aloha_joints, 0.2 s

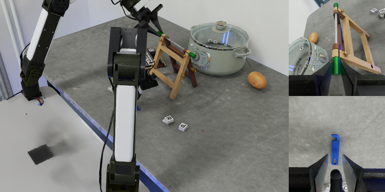R joints 49 116 87 -54 -3 149, 268 16 33, 2 13 -99, -98 18 0, 25. L joints -4 119 106 -47 54 92, 480 123 184, 21 -83 -52, -87 9 -49, 14. Camera -263 -715 736, 49 62 -61, 78 -62 0
[-0.072, 2.083, 1.854, -0.827, 0.940, 1.610, 0.16, 0.856, 2.025, 1.524, -0.936, -0.048, 2.595, 0.28]

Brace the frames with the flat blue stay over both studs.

[-0.072, 2.083, 1.854, -0.827, 0.941, 1.610, 0.00, 0.857, 2.042, 1.507, -0.897, -0.052, 2.585, 0.28]
